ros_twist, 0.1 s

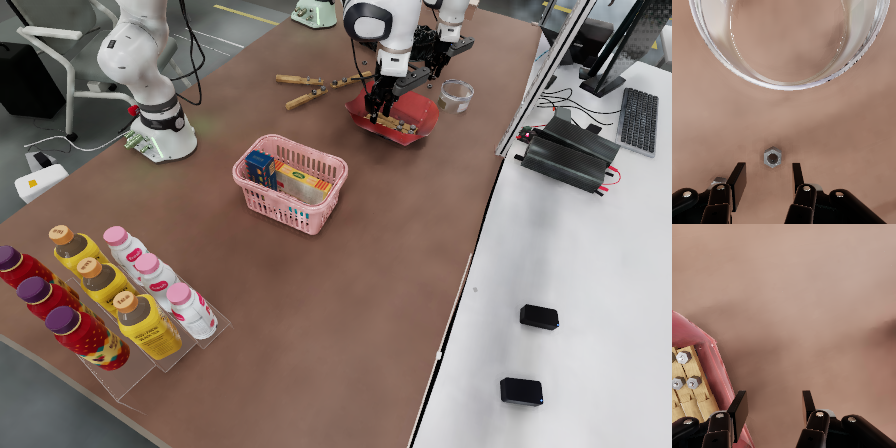R 598 -249 180, -1 0 -100, -37 -93 1, 50. L 643 274 57, 0 0 -100, -44 -90 -1, 44. Camera 847 -1137 852, -22 55 -80, 89 45 6

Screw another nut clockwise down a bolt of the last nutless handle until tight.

right_twist: {linear: {x: 0.000, y: 0.000, z: 0.000}, angular: {x: 0.00, y: 0.00, z: 0.00}}
right_gripper: {position: 0.050}
left_twist: {linear: {x: -0.001, y: 0.002, z: -0.067}, angular: {x: 0.00, y: 0.00, z: 0.00}}
left_gripper: {position: 0.044}
